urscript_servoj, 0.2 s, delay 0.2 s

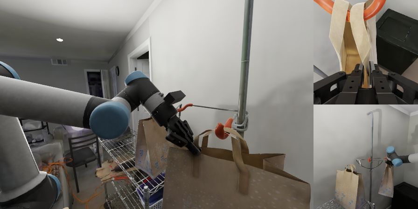R joints -206 -99 115 -143 -117 32, 479 -212 369, 28 -65 -71, -92 -39 -2, 8. Camera 198 -420 554, 58 80 -16, 80 -59 -3
servoj([-3.6002, -1.7291, 2.0080, -2.5025, -2.0421, 0.5623])
rq_move(231)

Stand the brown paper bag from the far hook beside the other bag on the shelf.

servoj([-3.6018, -1.7359, 1.9934, -2.4793, -2.0415, 0.5615])
rq_move(255)
